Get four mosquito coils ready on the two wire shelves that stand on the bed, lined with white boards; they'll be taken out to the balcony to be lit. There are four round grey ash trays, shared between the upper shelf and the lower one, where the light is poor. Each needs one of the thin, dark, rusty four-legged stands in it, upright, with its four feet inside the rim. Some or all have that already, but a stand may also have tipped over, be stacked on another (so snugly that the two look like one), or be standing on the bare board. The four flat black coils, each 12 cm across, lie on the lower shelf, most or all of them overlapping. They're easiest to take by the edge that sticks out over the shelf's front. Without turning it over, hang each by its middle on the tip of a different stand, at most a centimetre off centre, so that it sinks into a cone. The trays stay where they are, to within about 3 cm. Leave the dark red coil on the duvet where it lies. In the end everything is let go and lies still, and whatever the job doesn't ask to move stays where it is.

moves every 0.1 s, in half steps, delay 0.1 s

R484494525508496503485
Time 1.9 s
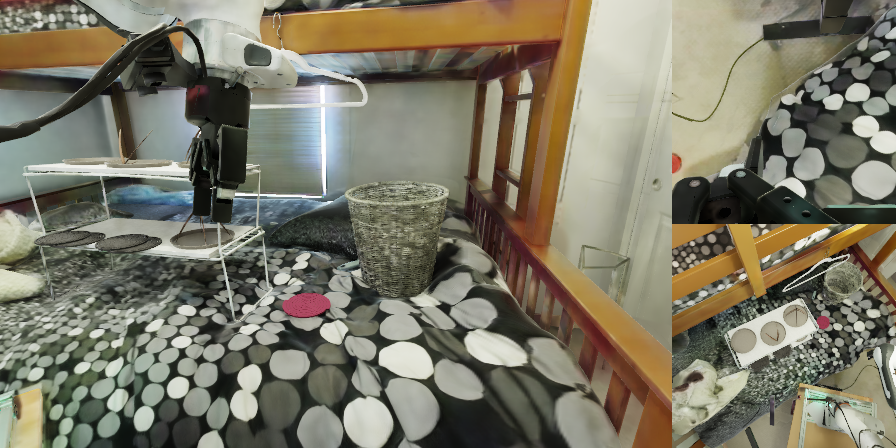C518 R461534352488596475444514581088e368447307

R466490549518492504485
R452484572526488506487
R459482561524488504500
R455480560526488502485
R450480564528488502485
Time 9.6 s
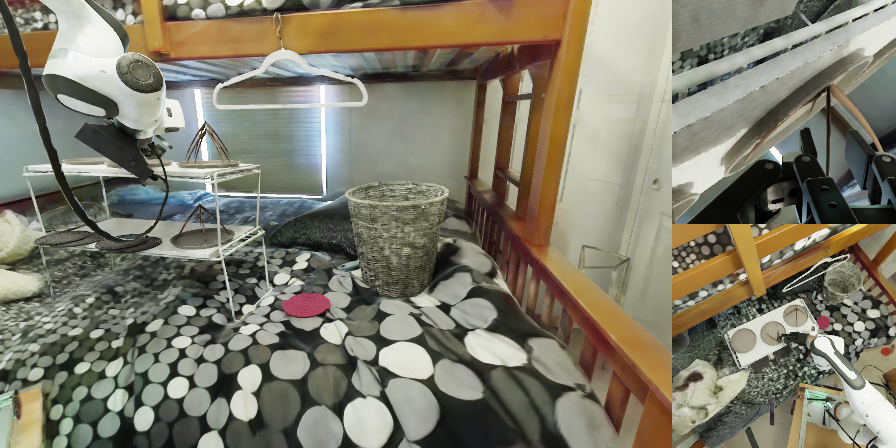C518 R374523474448544573425435487027e381447323

R493508517
R491506517
R493506513
R495504510
R498502506
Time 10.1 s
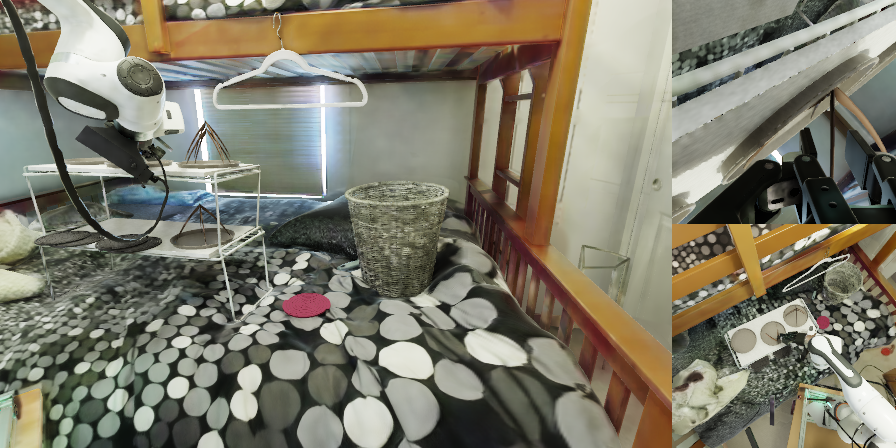C518 R373524476448544573425435487027e381447325

R500500504
hold
hold
hold
hold
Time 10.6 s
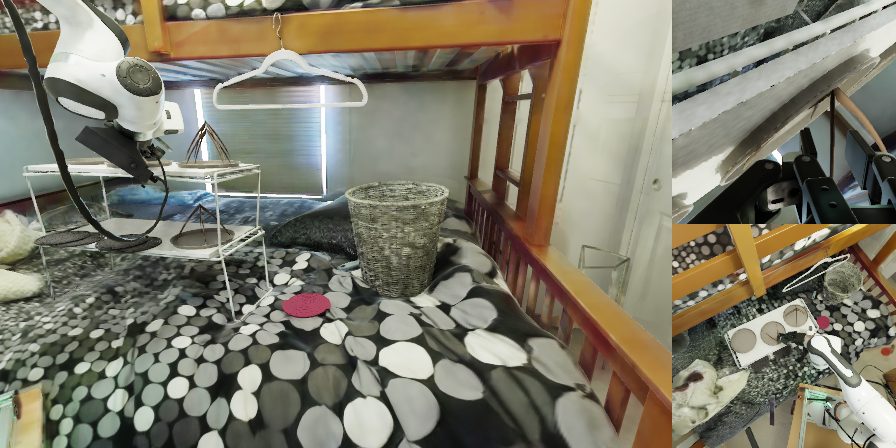C518 R373524476449544574425435487027e381447326

hold
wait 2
R502500500500500500473
R502500500500500500473
R500500500500500500475
R500500500500500500484
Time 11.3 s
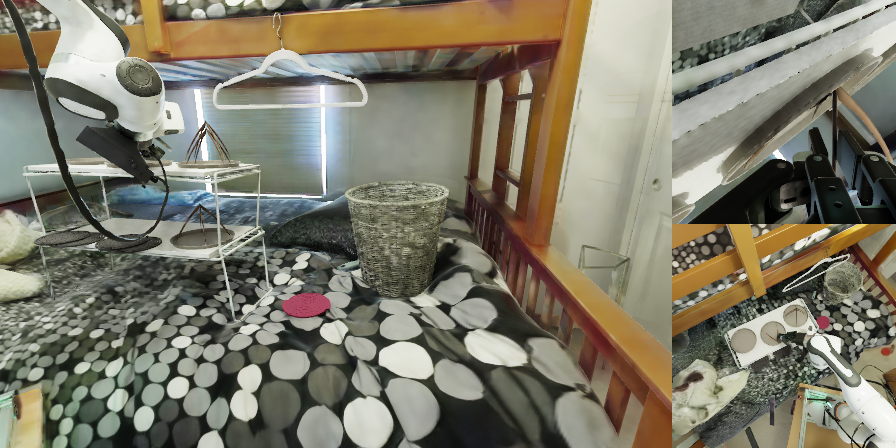C518 R373524476449545574425435487011e381447326

R500500498500500500494
R500502498
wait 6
R500480500
R500458500
R502444502496502506496
R502434500489506511496
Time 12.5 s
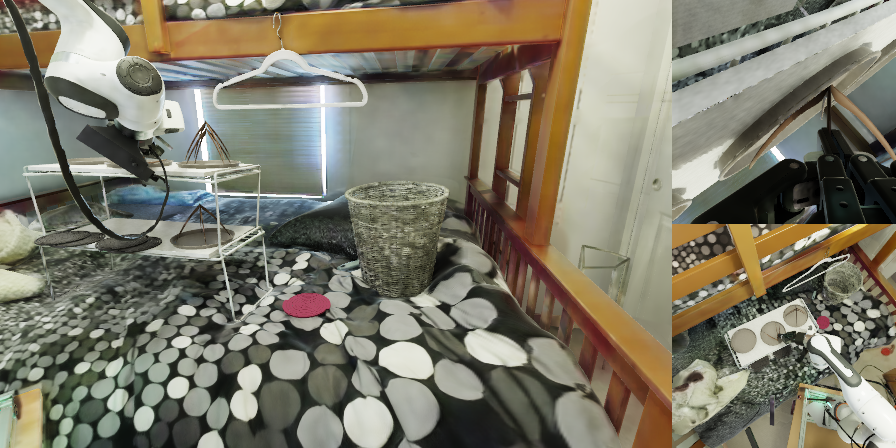C518 R373522477449544574425435487004e381447326

R500440496480510520496
R499448494473514530496
R497456494469518536496
R497462494467520539496
R497466494464520541496
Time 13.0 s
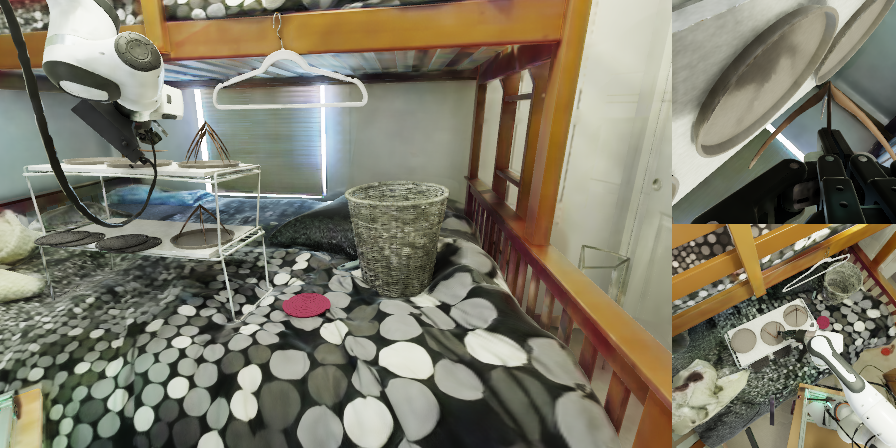C518 R374513478450545574434425501004e380447324

R497466492464518541496
R497464492464518541496
R497464492464518541496
R497464492462518543496
R497466492462518543496
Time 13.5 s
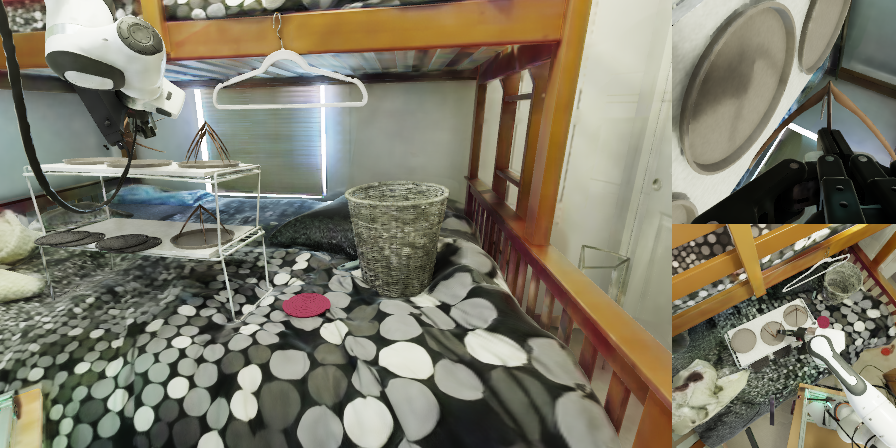C518 R374508479448547572458413526004e380447323

R497470492462518543496
R497476492462520543496
R497482492462520543496
R497486490462518541496
R499490492460518541496
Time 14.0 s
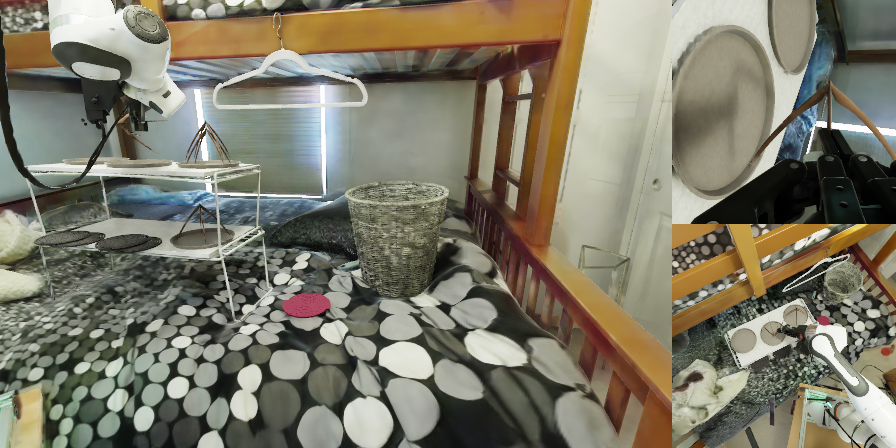C518 R375505479446547570486413547004e380447323

R499490492460518543496
R501492494460518543496
R500494496460518543496
R500496498460518543496
R500496500460518543496
